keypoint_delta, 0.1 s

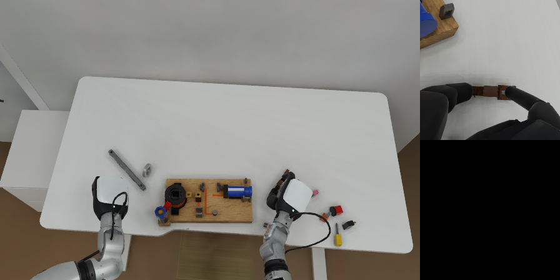R 230 1146 422, -11 75 65, 52 -51 69, 39, tips -10 84 193, -12 140 197, -17 98 120, -37 101 116, -58 103 121. L -282 1025 336, -36 87 33, 17 -29 94, 48, tips -6 72 201, -4 135 206, 5 92 124, 26 97 121, 46 101 126. Camera 1193, 0 89 45, 100 0 0

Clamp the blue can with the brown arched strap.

R500508504505497505495508492t500503499i501496498 L500500500501498505499501496t500501500i500500500
